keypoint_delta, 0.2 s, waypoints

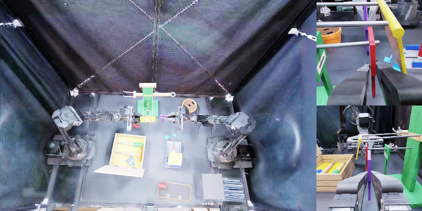R 101 1068 413, -99 10 4, 4 5 100, 4. L -31 1078 408, 99 11 1, 2 -5 -100, 4. Camera 1229, 5 91 42, 100 -5 0

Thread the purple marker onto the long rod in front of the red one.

R479505506503501487499500478 L500500500500500504500500495
